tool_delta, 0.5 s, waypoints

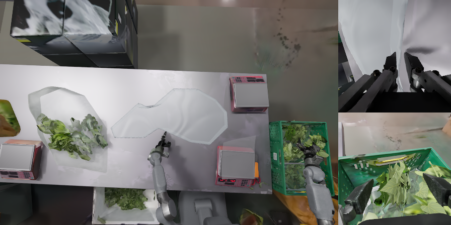R 1048 1239 -52, 40 59 70, 91 -28 -29, 87. L -37 1439 7, 25 68 69, -23 73 -64, 15. Camera 1458, 0 99 13, 100 0 0

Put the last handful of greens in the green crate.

R500500500500500500501 L500507486500500500513
